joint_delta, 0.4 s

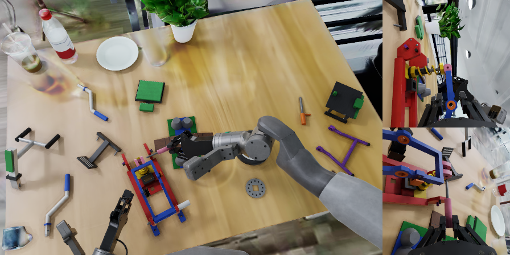R joints 49 24 -77 -73 -7 -23 29, 418 109 108, 5 87 -49, 61 36 70, 11. L joints 27 55 52 -104 -138 -36 -60, 277 205 102, 98 -21 4, -4 -2 100, 29. Camera 123 25 878, 43 4 -90, 10 -100 0

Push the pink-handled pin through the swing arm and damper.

R507493496511499492507489 L501499499501500500500501
